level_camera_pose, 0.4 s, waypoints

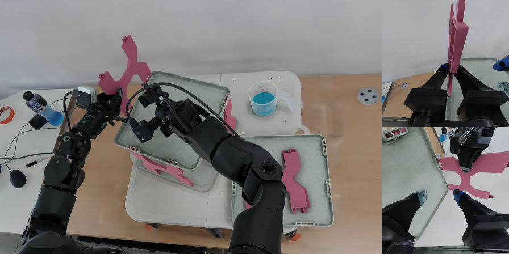R -280 719 473, -62 56 55, -33 -82 46, 56. L -369 699 530, 42 17 89, 91 1 -42, 8. Camera 993, -20 86 48, 97 23 0
R430680368438556555467418546056 L408675382542517589591501458008

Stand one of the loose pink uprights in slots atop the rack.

R431680369439556556467418547056 L407676383541517590591501458000
